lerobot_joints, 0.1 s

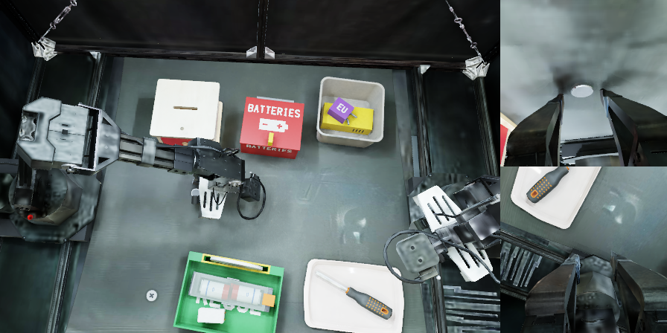R joints 29 -38 37 0 83 2, -88 -302 224, -7 12 -99, 88 47 0, 31. L joints 5 28 10 2 77 3, 36 142 15, -1 45 -90, -100 0 1, 37. Camera -182 12 923, 30 0 -95, 4 -100 1
{"right_j1.pos": 29.5, "right_j2.pos": -37.8, "right_j3.pos": 36.8, "right_j4.pos": -0.4, "right_j5.pos": 82.9, "right_j6.pos": 2.3, "right_grip.pos": 42, "left_j1.pos": 4.7, "left_j2.pos": 28.1, "left_j3.pos": 9.6, "left_j4.pos": 1.6, "left_j5.pos": 76.9, "left_j6.pos": 3.0, "left_grip.pos": 51}

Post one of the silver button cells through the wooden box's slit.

{"right_j1.pos": 29.5, "right_j2.pos": -37.8, "right_j3.pos": 36.8, "right_j4.pos": -0.4, "right_j5.pos": 82.9, "right_j6.pos": 2.3, "right_grip.pos": 45, "left_j1.pos": 4.9, "left_j2.pos": 29.1, "left_j3.pos": 9.2, "left_j4.pos": 1.6, "left_j5.pos": 75.8, "left_j6.pos": 2.8, "left_grip.pos": 50}
